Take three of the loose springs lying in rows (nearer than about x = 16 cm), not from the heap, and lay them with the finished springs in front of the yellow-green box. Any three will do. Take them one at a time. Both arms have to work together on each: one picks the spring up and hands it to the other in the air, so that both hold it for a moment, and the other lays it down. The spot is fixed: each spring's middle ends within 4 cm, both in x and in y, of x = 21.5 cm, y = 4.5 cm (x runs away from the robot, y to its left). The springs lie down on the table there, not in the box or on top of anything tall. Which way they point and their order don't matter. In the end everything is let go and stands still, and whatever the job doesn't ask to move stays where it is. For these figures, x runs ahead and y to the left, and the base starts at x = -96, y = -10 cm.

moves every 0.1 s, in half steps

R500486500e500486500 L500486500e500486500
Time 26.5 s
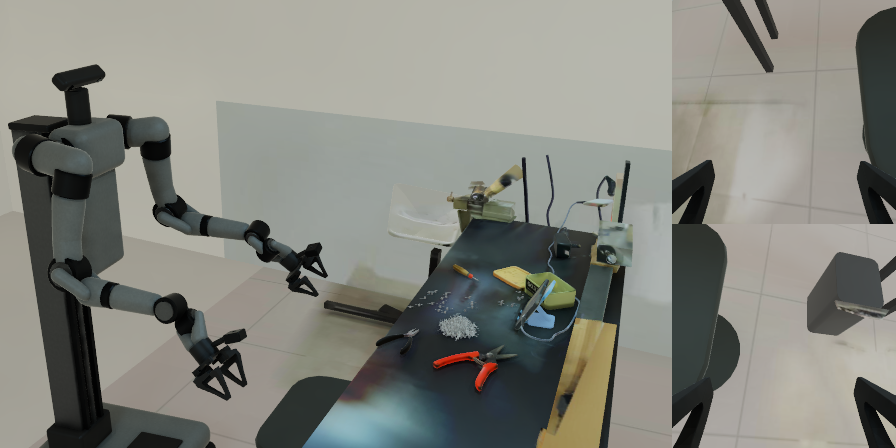C520 R441745628564568465471479406089e334689674 L488741766575566494471525408089e373688788

R501470497e500472500 L501472496e502472499
R501458497e500460500 L501460496e502460499
R500454500e500456500 L503454497e502456499
R500454500e500456500 L503452497e502454499
R502452499e500454500 L503452497e502454499
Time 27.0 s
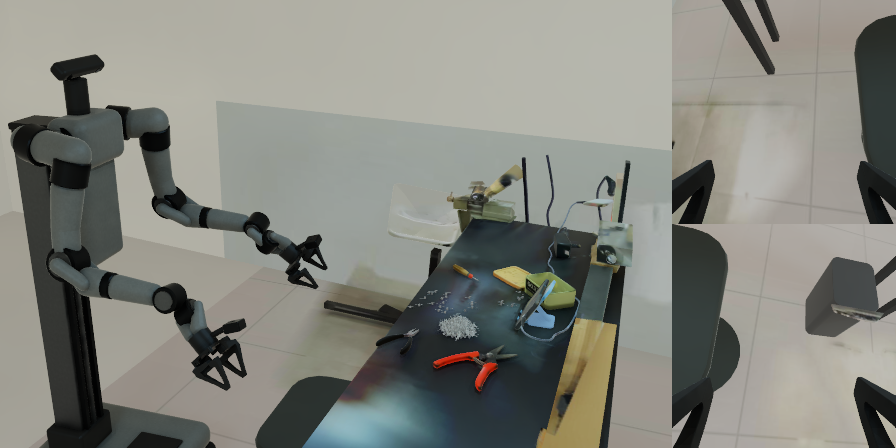C520 R441738628564568465472479406089e334682674 L488734766575566494471525408089e373681788

R500454500e500454500 L503452497e502454499
R502452499e500454500 L503452495e501454497
R502452499e500456500 L503452497e502454499
R502452499e500456500 L503452497e502454499
R502452499e500456500 L501452497e502454499
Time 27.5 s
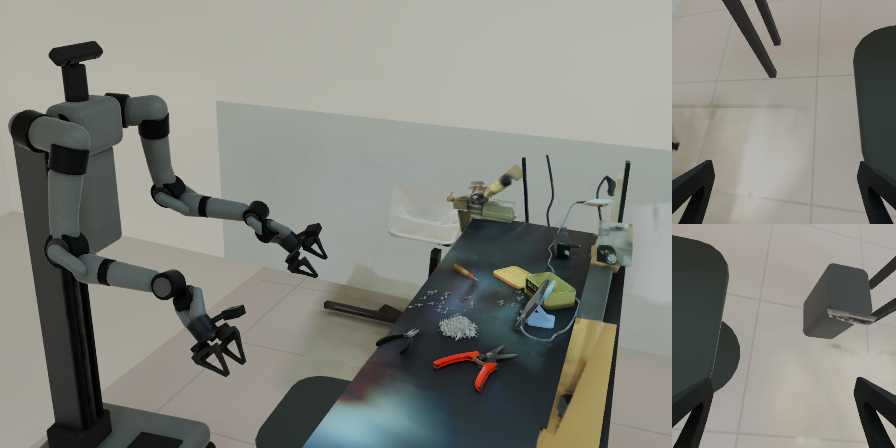C520 R441730628564568465472479406089e334674674 L488726766575566494471525408089e373673788

R500454500e500454500 L501452497e500454500
R500454500e500454500 L503452497e502454499
R502454499e500456500 L503454497e501454497
R502454499e500456500 L503452497e502456499
R502460499e500462500 L501460496e502462499
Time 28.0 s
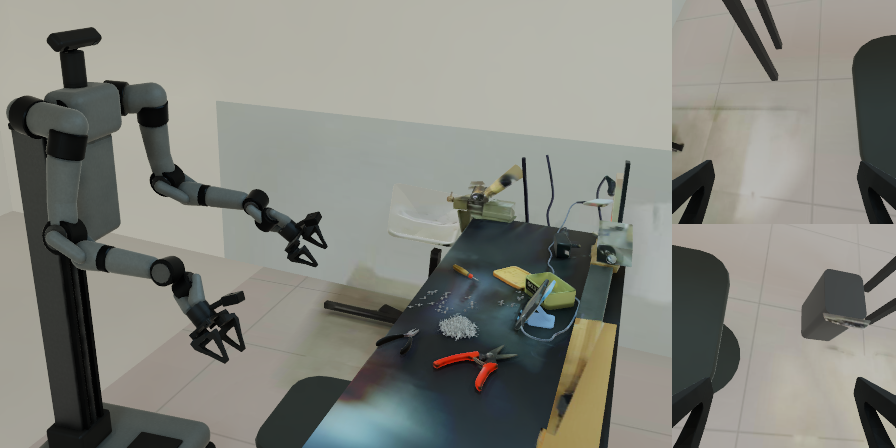C520 R441721628564568465471479406089e334665674 L488717766575566494471525408089e373664788

R500474500e500476500 L503472497e502474499
R500488500e500486500 L503486497e501484497
R497496499e501488502 L501496497e501488497
R499496498e500490500 L501494497e501490497
R502492499e500496500 L503492497e502496499
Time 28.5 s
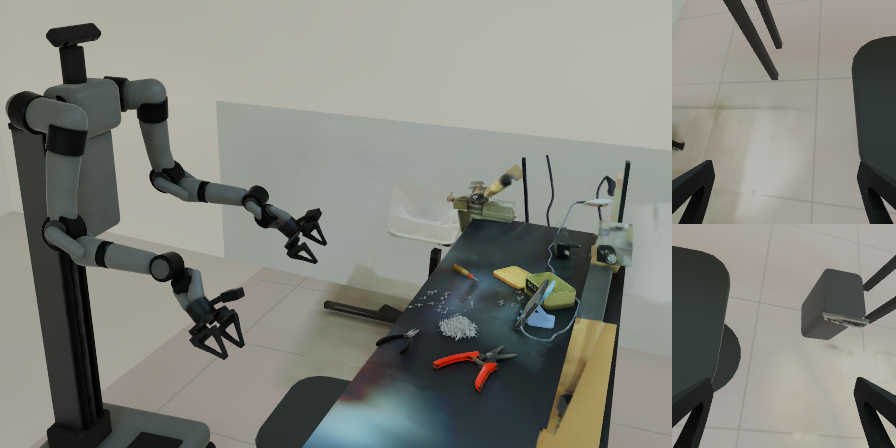C520 R441719628564569465471479406089e334663674 L488715766575566494471525408089e373661788

R502494499 L503494497
R502496499 L503494497
R502496499 L501496497
L501496497
L501496497
hold
L502496499
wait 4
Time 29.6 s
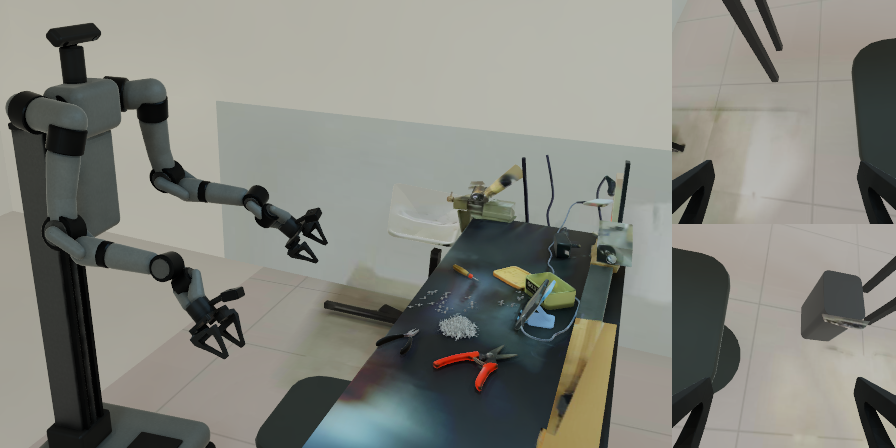C520 R441719628564568465471479406089e334663674 L488715766575566494471525408089e373661789

R498482507503498501460 L496482489485506505460
R498464513506496500460 L491466480472512511460
R493450530506494500460 L485450461464516513460
R485452545509494503476 L480450458466514513463
R479460559510494505492 L472458438463516516479
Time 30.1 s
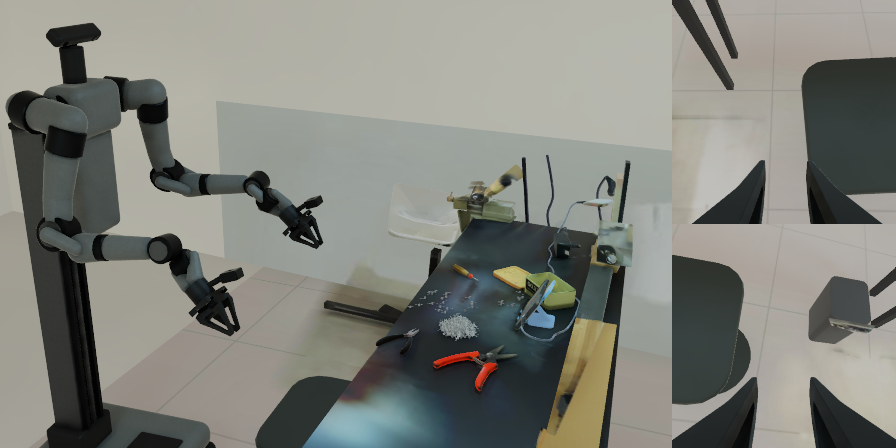C520 R441708634566569470474483405032e331663674 L486705755568567469460499409021e372661791

R482460561509494503500 L467464435463516516493
R481464559508494504500 L470464438465514515500
R480468555506496504500e486510523 L472464438466512513500
R485480538e492508521 L481476454476508510500
R489480544507498502500 L482474456476510510500
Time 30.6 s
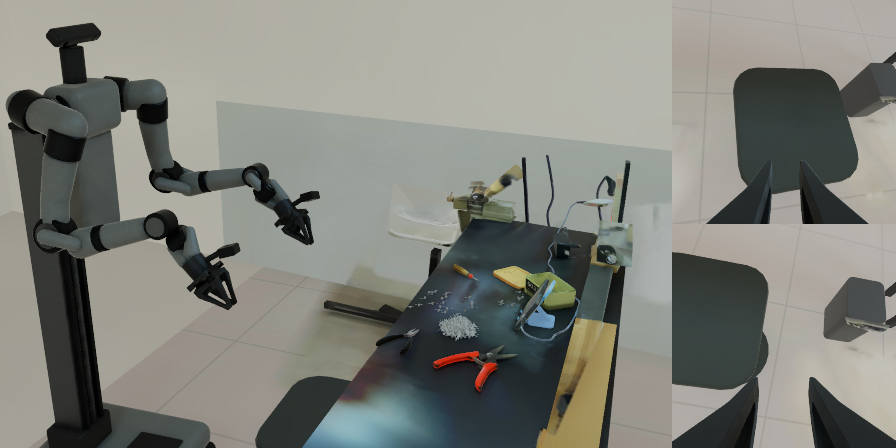C520 R438698646566571476478487403031e328665678 L480698741557562446452472417017e372662789

R485474553509496503500 L477472447472512511500
R491476545507496502500 L483474455477510507500
R491476543506496500500 L483468453475510508500
R484474549506496504500 L478466444470512512500
R489476545507496502500 L483470453476510510500
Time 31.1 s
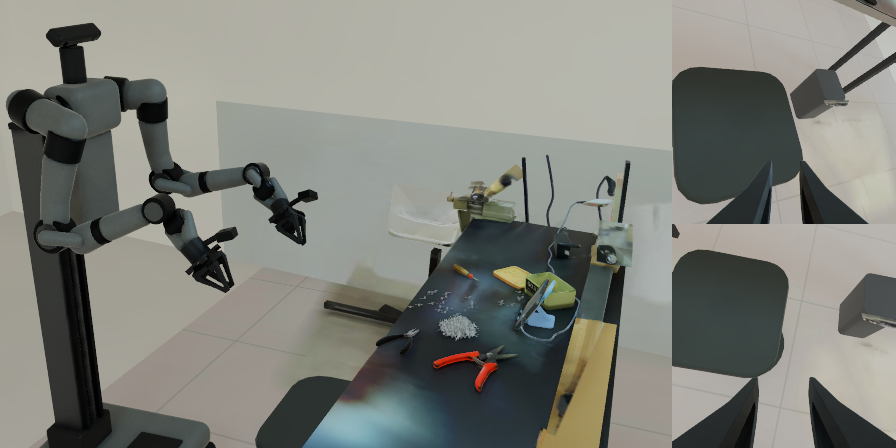C520 R436691658567572482482492402031e327666681 L475692729547553429448452430017e373662786

R491476543506498500500 L485470452476510510500
R485476545505498503500 L479472448472512511500
R487478544505496503500 L481476454476510510500
R491480537505496503500 L483478461480508509500
R489486531505498503500 L483478461480508509500
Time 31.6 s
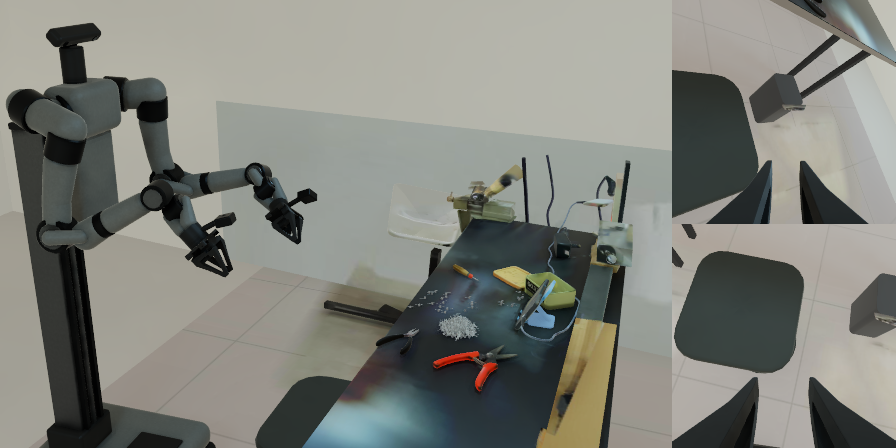C520 R434686666566573486484495401031e327667684 L472687718538542418447437443017e374662782

R490484535505498503500e504504524 L484480463480508509500
R491488530e504502524 L486484471483508507500
R493492525504498501500 L488486476487506504500
R493494519 L490486482487506504500
R492496515505498503500 L490486482485506507500
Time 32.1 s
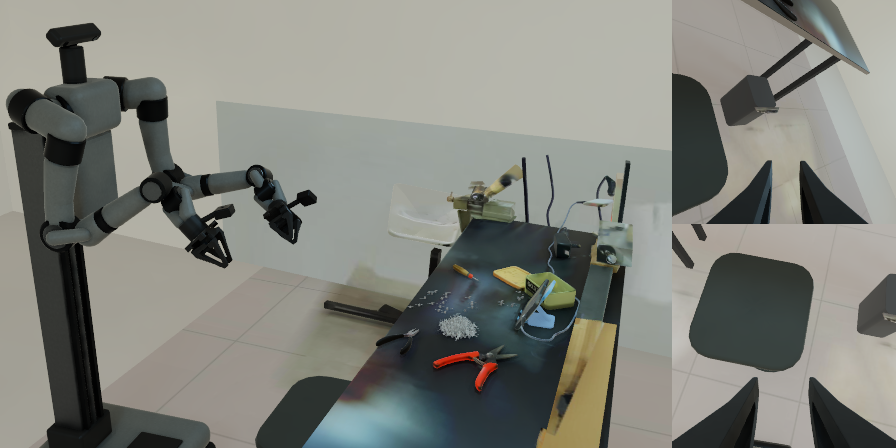C520 R433683671567574488485498401031e328668688 L470684713532534412447429454017e375662780

R493494517505496503500 L493488483485508507500
R495494516 L493484483483508505500
R495492518505496503500 L494486487485506505500
R495496516 L495490491489504504500
R497496509 L498490494492502502500
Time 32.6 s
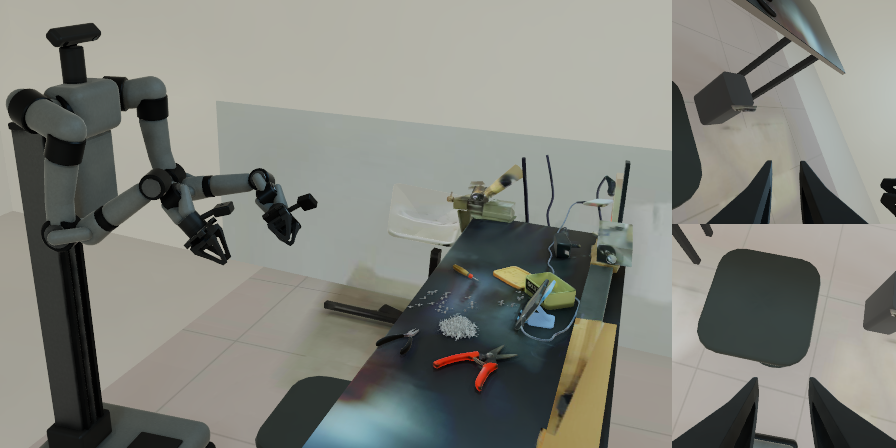C520 R432682674566575490486500401031e328668688 L468683709527527407448423463017e376661780

R498498507 L501488497
R497498505 L499490498
R497498505 L497492499
R497498505 L497492499
R499498504 L498494501
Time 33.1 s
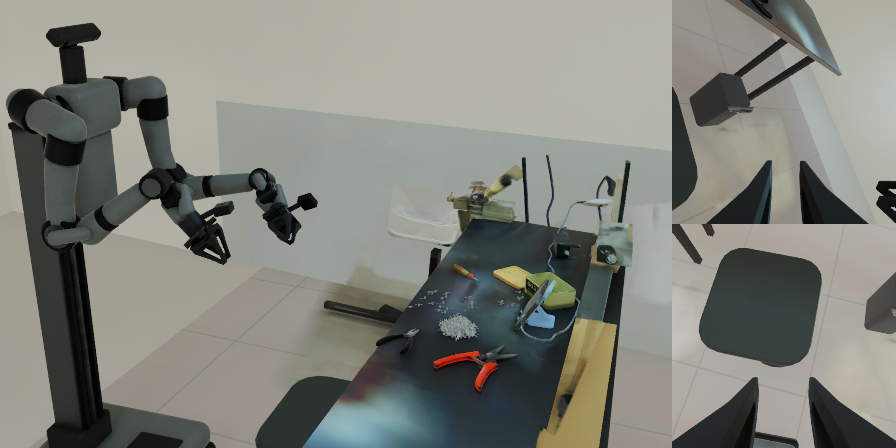C520 R432682674566575491486500401031e329668688 L468682709526525407448422464017e376661779

L500496500
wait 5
B505502501
B509503501
B514505500
B517506500
B518506500
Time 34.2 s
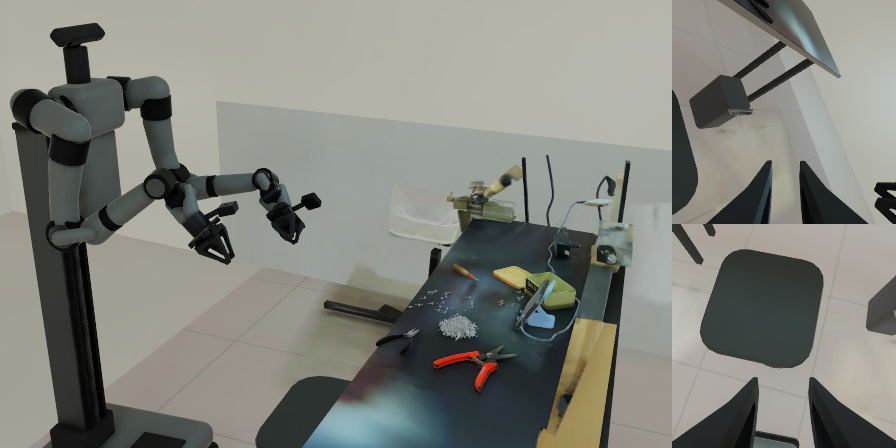C520 R435682675565575491487500401031e331668688 L471682709526525407448422465017e379661779

B518506500
B518506500
B518507500
B518507500
B519507500
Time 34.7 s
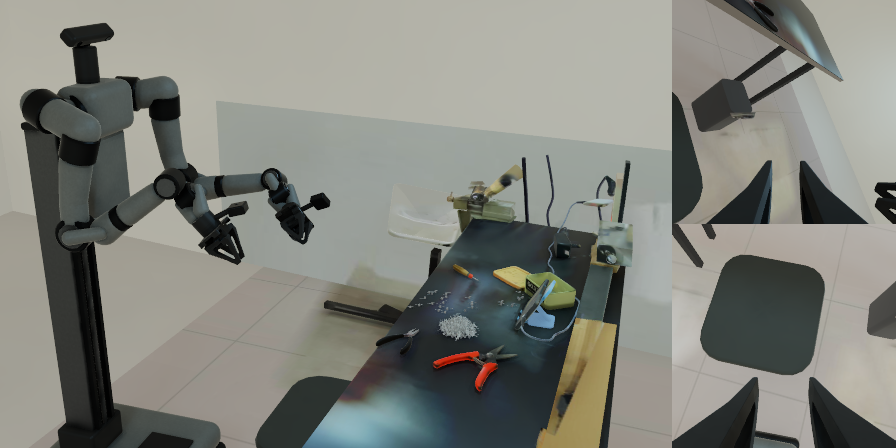C520 R440682675565575491487500401031e337668688 L477682709526525407448422465017e385661779

B519506500
B519506500
B518506500
B518507500
B518507500
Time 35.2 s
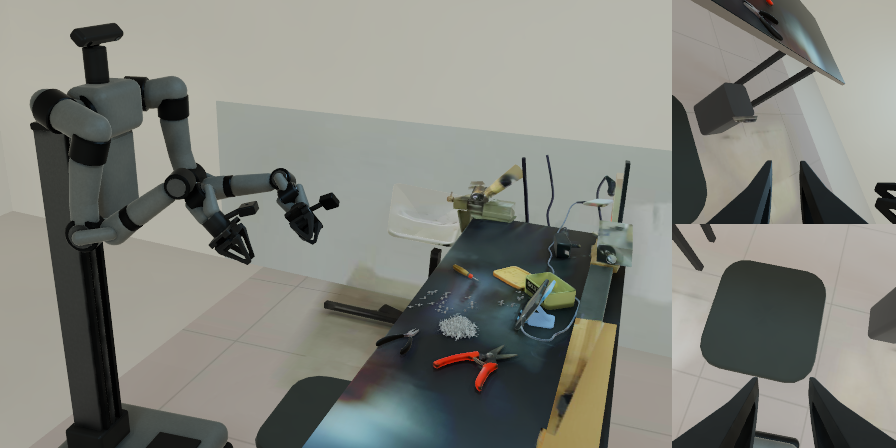C520 R447682674565575491487500401031e344668688 L483682709526525407448422465017e391661779

B518507500
B518506500
B518506500
B518506500
B518506500
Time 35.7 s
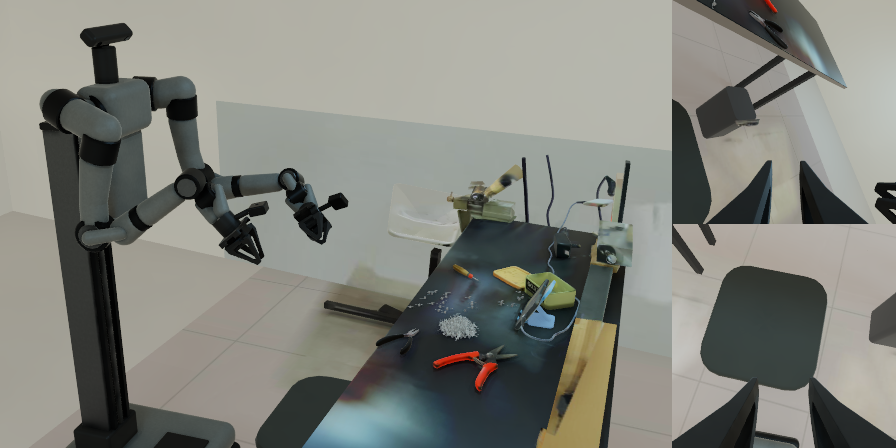C520 R453682674565575491487500401031e350668688 L489682709526525407448422465017e397661779

B519507500
B519507500
B519507500
B519507500
B518506500
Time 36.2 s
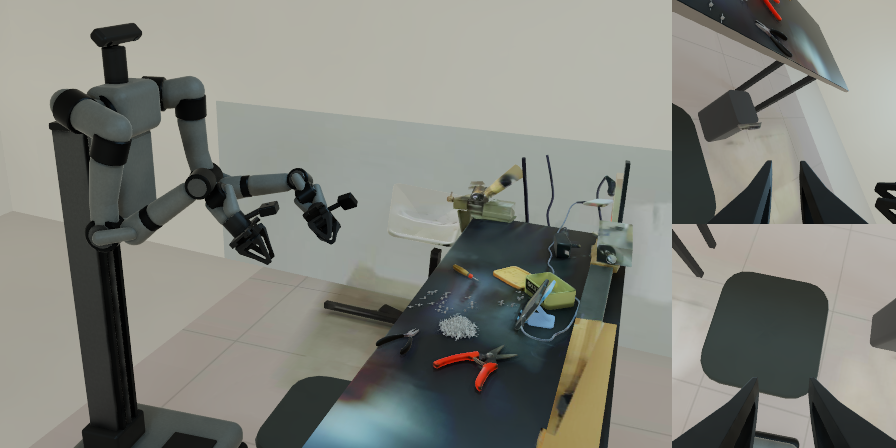C520 R460682674565575491487500401031e356668688 L496682709526525407448422465017e404661779

B518506500
B518506500
B518506500
B518507500
B518507500
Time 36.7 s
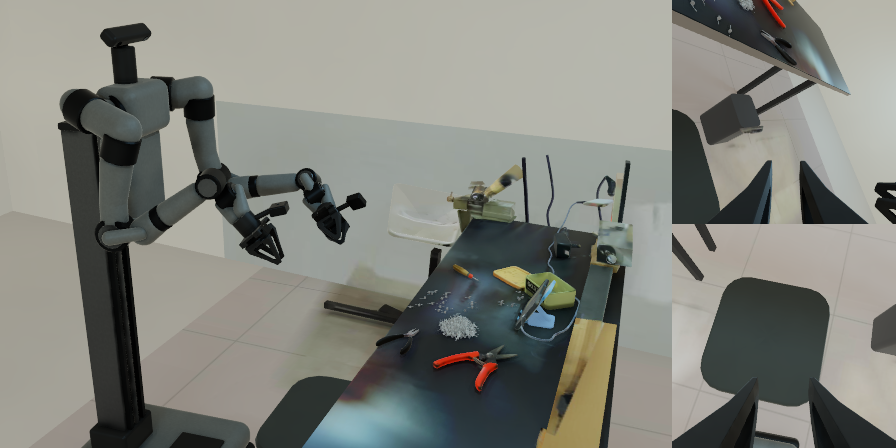C520 R466682674565575491487500401031e362668688 L502682708526525407448422465017e410661779

B518507500
B518506500
B519506500
B519506500
B519507500
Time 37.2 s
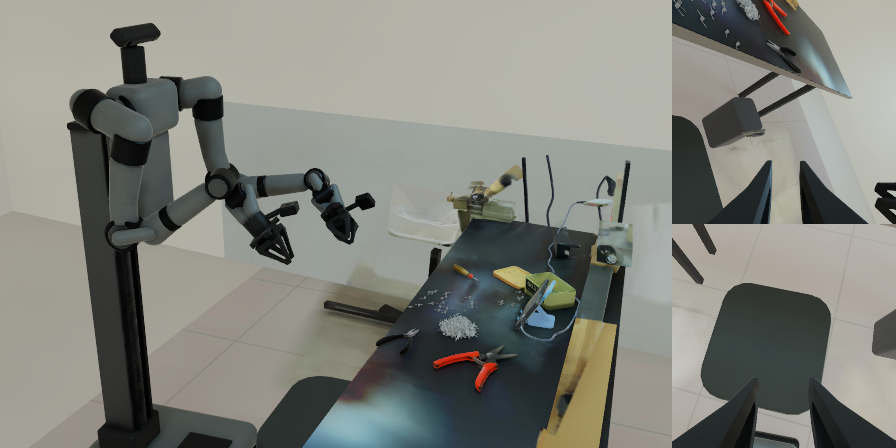C520 R472682674565575491487500401031e368668688 L508682708526525407448422465017e416661779

B518507500
B518507500
B518506500
B518506500
B518506500
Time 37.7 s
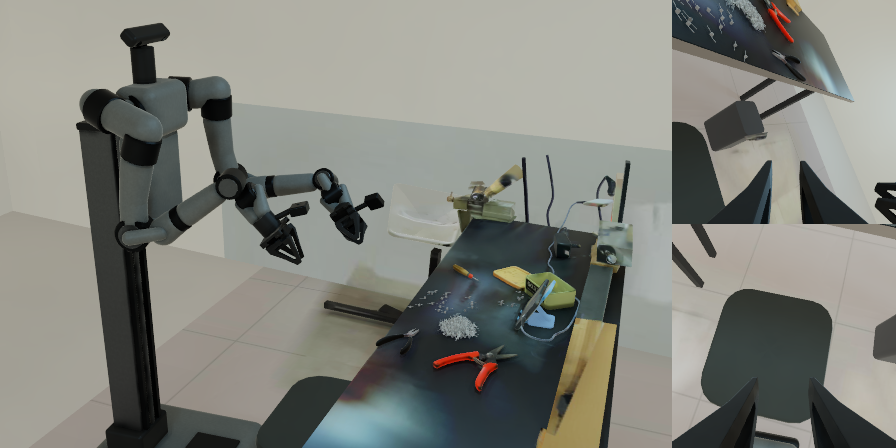C520 R478682674565575491487500401031e374668688 L514682708526525407448422465017e422661779

B518506500
B518507500
B518507500
B519507500
B519507500
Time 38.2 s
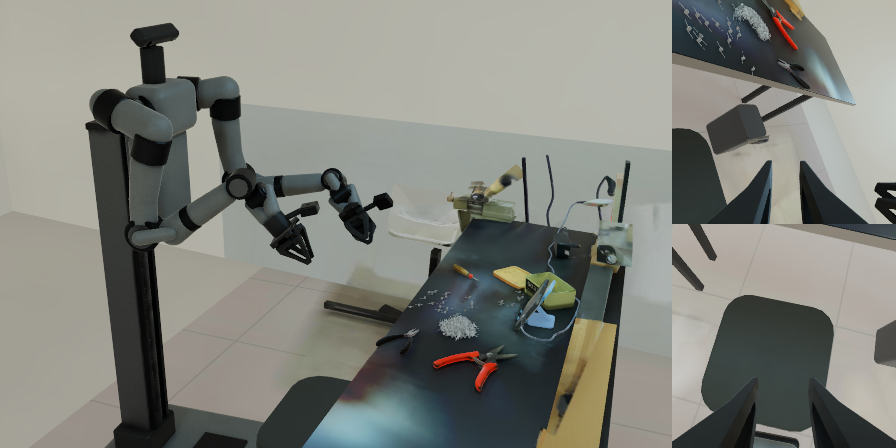C520 R484682674565575491487500401031e380668688 L520682708526525407448422465017e428661779

B519506500
B518506500
B518506500
B518506500
B518507500
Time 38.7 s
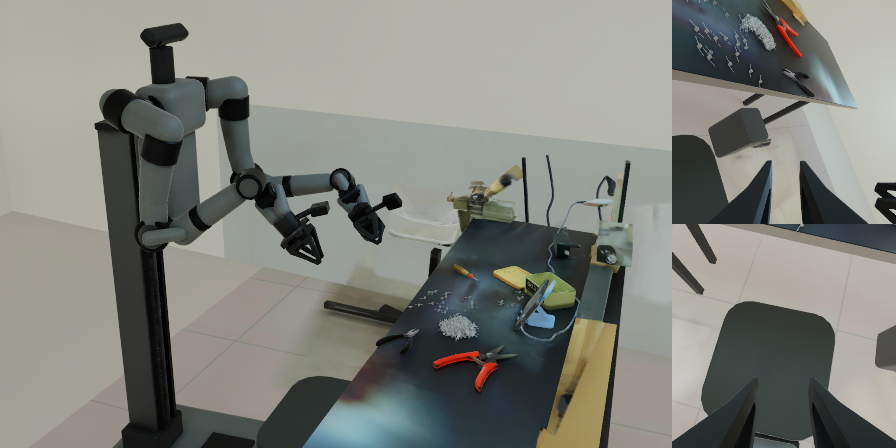C520 R490682674565575491487500401031e386668688 L526682708526525407448422465017e434661779

B518507500
B518507500
B518506500
B519506500
B519506500
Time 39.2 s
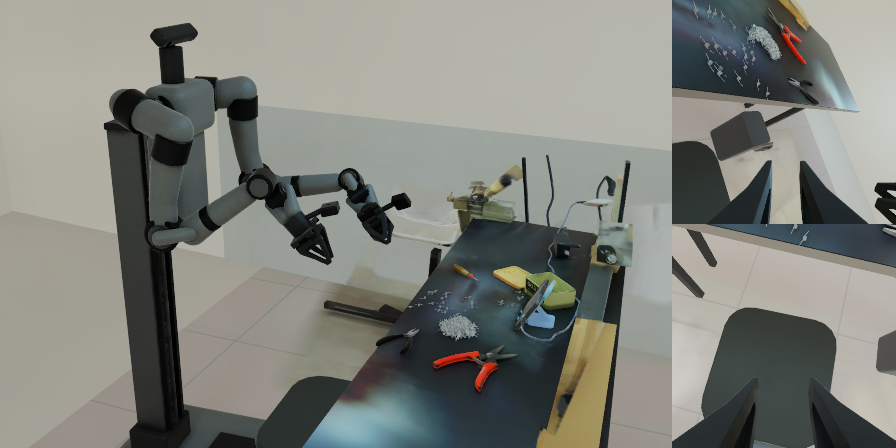C520 R496682674565575491487500401031e392668688 L532682708526525407448422465017e440661779

B519506500
B518507500
B518507500
B518507500
B518506500
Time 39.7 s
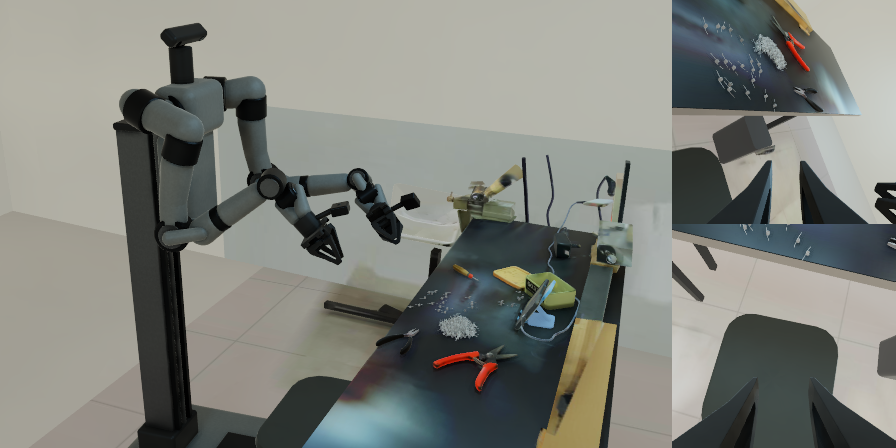C520 R502682674565575491487500401031e399668688 L538682708526525407448422465017e446661779

B518506500
B518506500
B518507500
B519507500
B519507500
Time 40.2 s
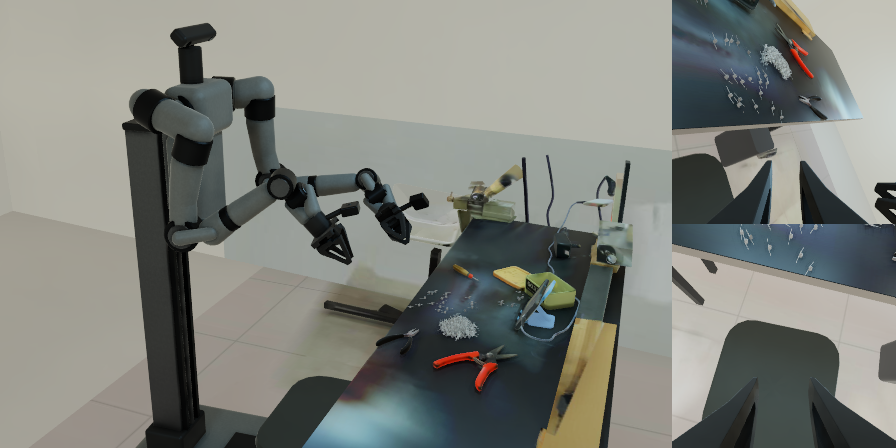C520 R508682674565575491487500401031e405668688 L544682708526525407448422465017e452661779

B519506500
B519506500
B518506500
B518506500
B518507500
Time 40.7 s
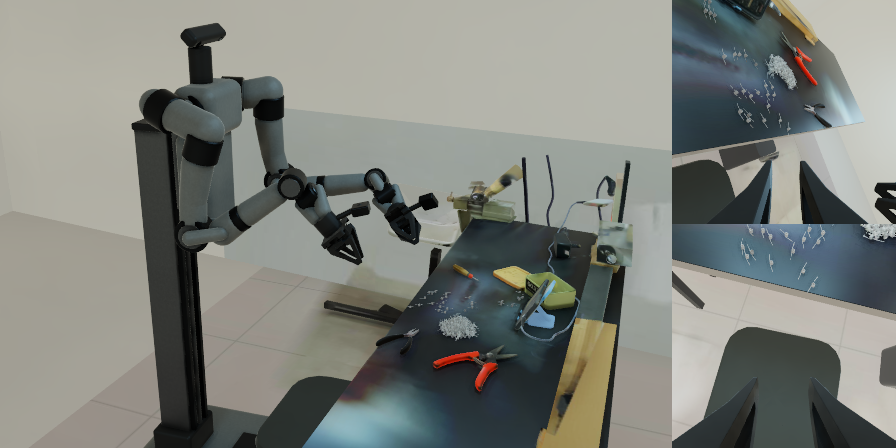C520 R514682674565575491487500401031e411668688 L551682708526525407448422465017e459661778

B518507500
B518507500
B518507500
B518506500
B518506500
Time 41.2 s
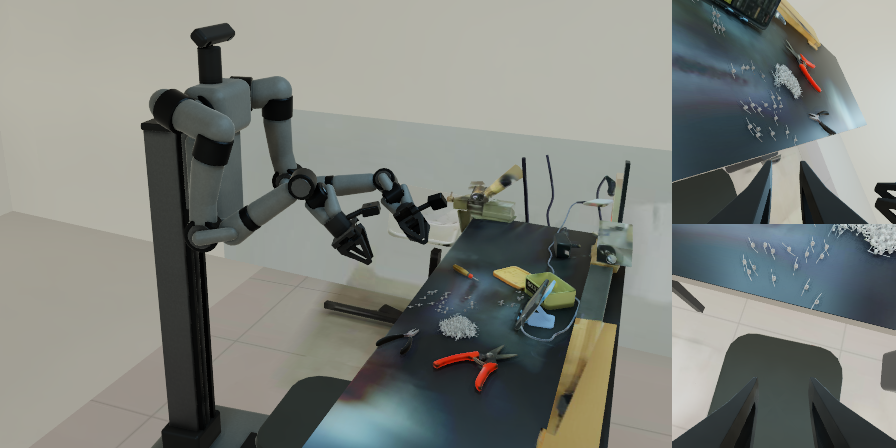C520 R520682674565575491487500401031e417668688 L557682708526525407448422465017e465661779

B518506500
B519506500
B519507500
B519507500
B518507500
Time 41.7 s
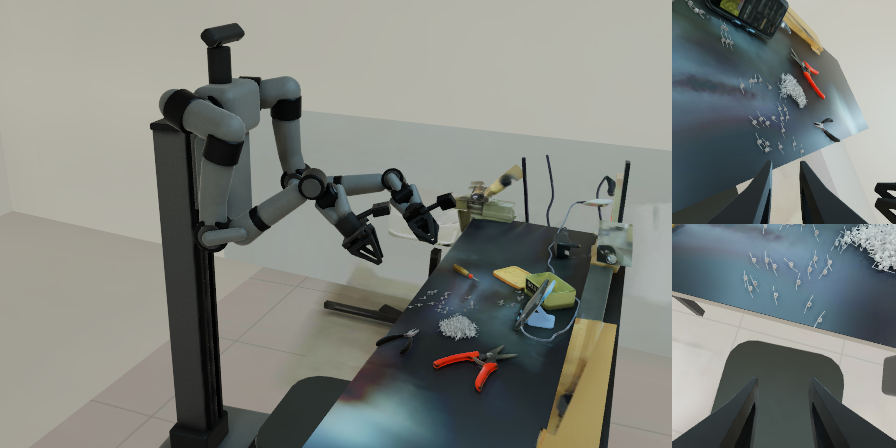C520 R527682674565575491487500401031e423668687 L563682708526525407448422465017e471661778

B518506500
B518506500
B518506500
B518506500
B518507500
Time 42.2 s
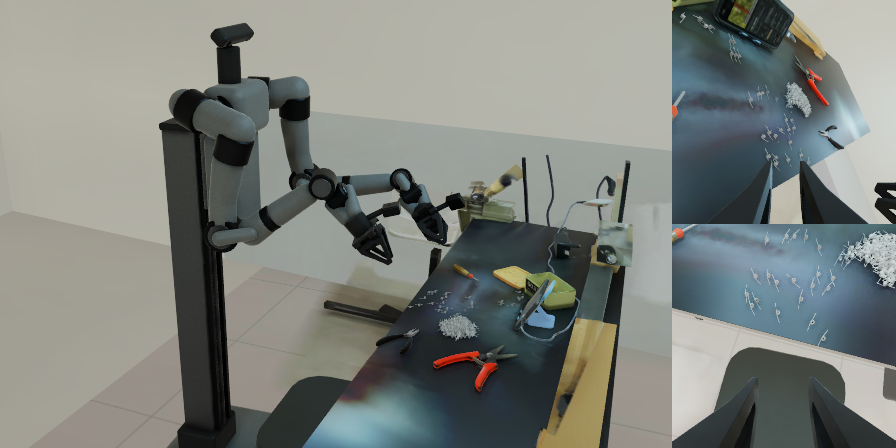C520 R533682674565575491487500401031e429668687 L569682708526525407448422465017e477661778

B518507500
B518507500
B519507500
B519506500
B519506500
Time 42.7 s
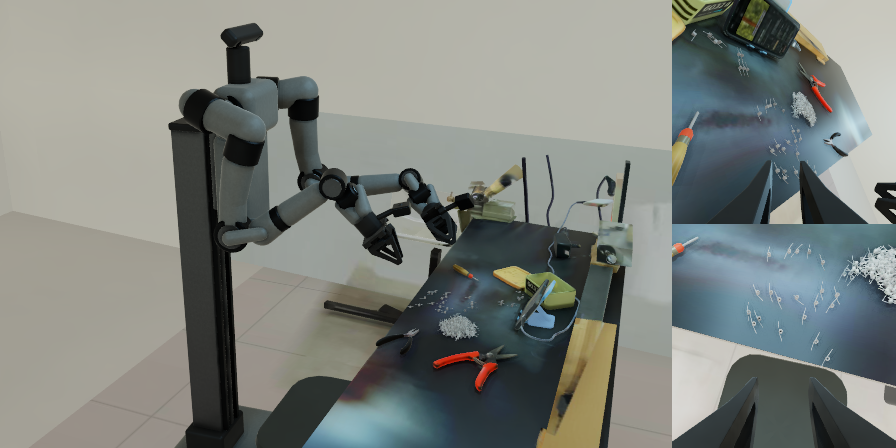C520 R539682674565575491487500401031e435668687 L575682708526525407448422465017e483661778

B518506500
B518506500
B518507500
B518507500
B518507500
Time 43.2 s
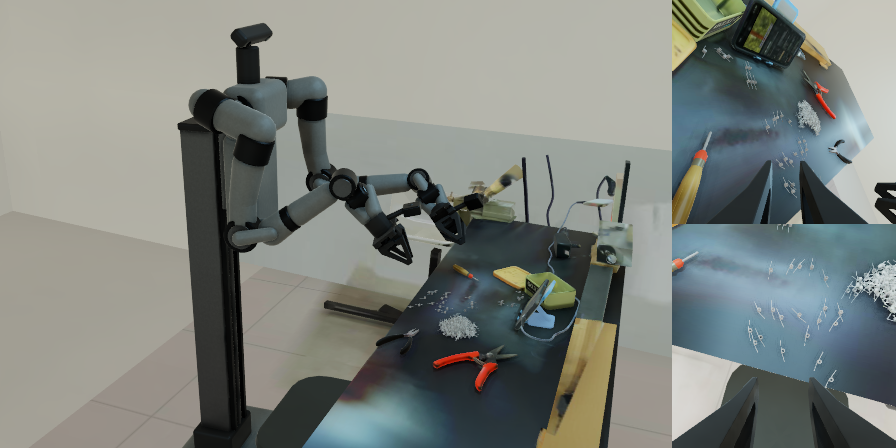C520 R545682674565575491487500401031e441668687 L581682708526525407448422465017e489661778

B518506500
B518506500
B518506500
B519506500
B519507500
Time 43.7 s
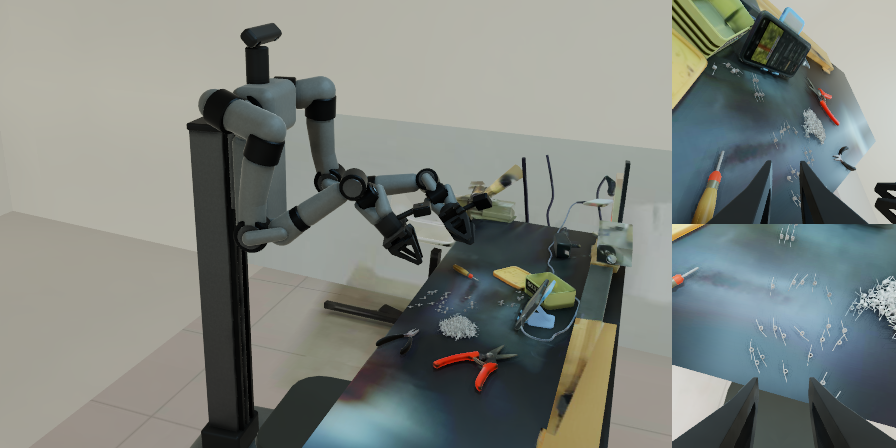C520 R551682674565575491487500401031e447668687 L587682708526525407448422465017e495661778

B514505500
B509504500
hold
hold
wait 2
R525512498503506510500
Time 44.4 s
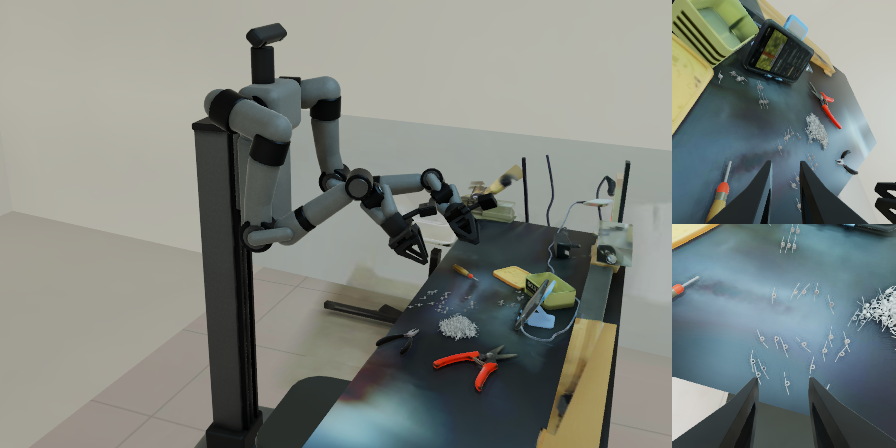C520 R554682674565576492486501401031e452667688 L590682708526525407448422465017e498661778

R552526498504510520500
R568528497505512522500
R570518496504512518500
R553516496502510514500
R551520496503510516500
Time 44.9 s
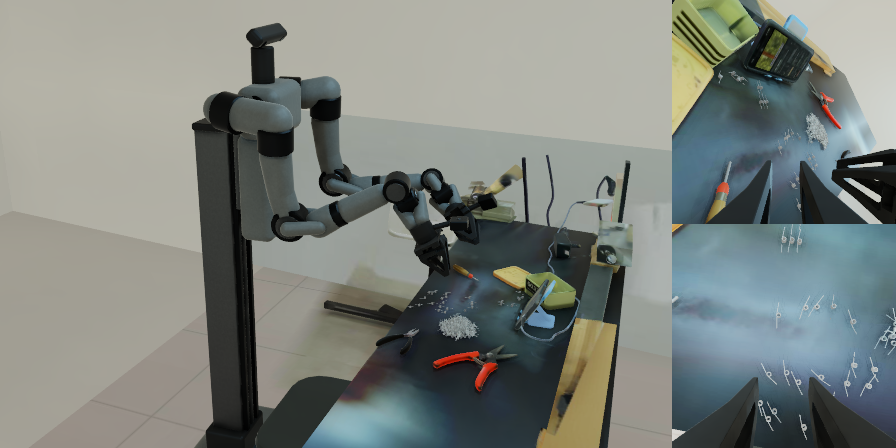C520 R568691674550586491479502402031e471662693 L590682708526525407448422465017e498661778

R558526496504510518500
R554522497503508516500
R547512497501506510500e562456524
R539514496501508510500e554458525
R535518505505506509500
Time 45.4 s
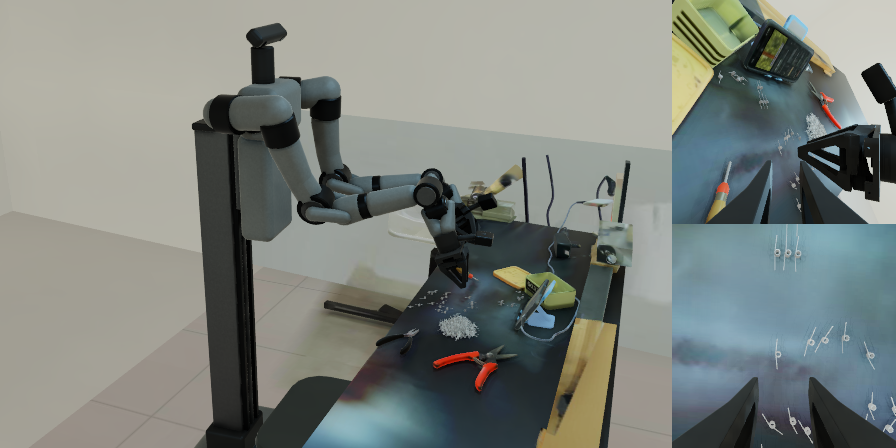C520 R578698673537592490472501404031e487652697 L590682708526525407448422465017e498661778

R530510503502504506500
R525504498501502504500
R518502496499502504500
R511504496e517480513
R511504496e511486513
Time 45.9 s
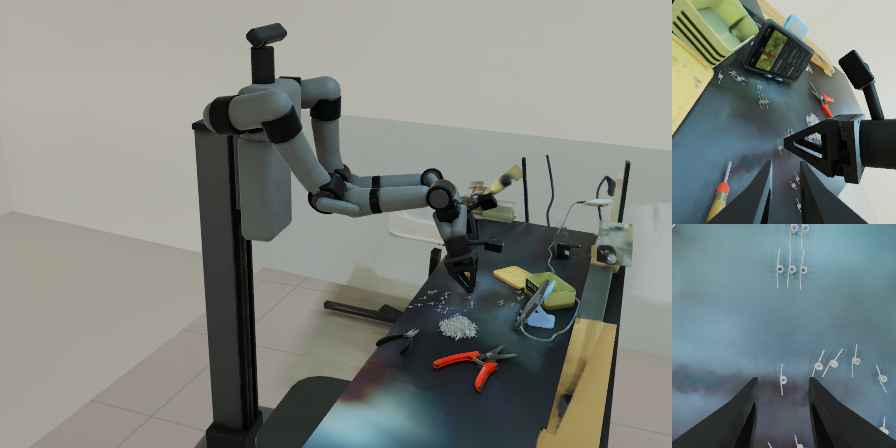C520 R583701673533594489470499405031e493646698 L590682708526525407448422465017e498661778

R510510505
R508514504
R508510499
R508500499
R504496499
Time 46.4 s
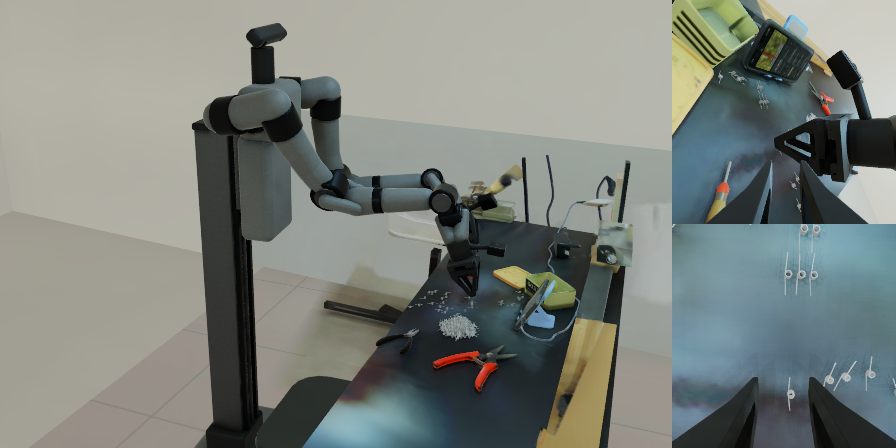C520 R584704673533594490470500405031e494645699 L590682708526525407448422465017e498661778

R502496499
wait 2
R503498495500500500490
R504498492500500500490
R504500492499500498494
R504504494
